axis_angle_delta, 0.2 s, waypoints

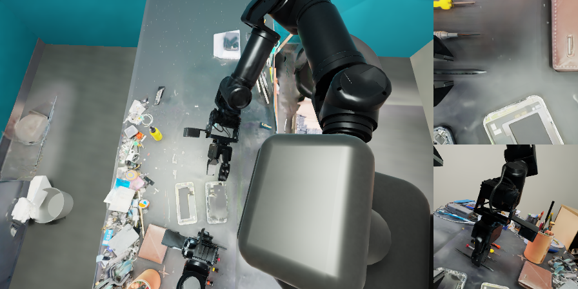R 208 -52 204, -14 96 -26, 40 -18 -90, 106. L 188 156 17, 0 0 -100, 0 -100 0, 24. Camera 178 26 897, 9 -28 -96, -95 -30 0

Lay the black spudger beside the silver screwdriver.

right position: 0.0 0.0 0.0; rotation: -0.56 -0.80 -0.22 0.1; gripper: 10.6
left position: 0.1 0.1 2.1; rotation: -0.10 -0.65 0.75 0.2; gripper: 3.0
